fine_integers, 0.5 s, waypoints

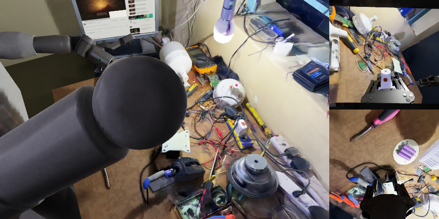R 326 -47 158, 3 3 -100, 59 81 5, 41. L 448 165 153, 54 -78 -32, -37 -56 74, 27. Camera 207 -435 825, 30 53 -80, 87 -49 0
32626,-4653,15823,9694,29635,651,4147,44766,16546,15282,19917,-697,8618,2713

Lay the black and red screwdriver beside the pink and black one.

38809,-12774,14827,870,30041,-1808,4080,42355,11859,16668,17756,-5023,11371,40
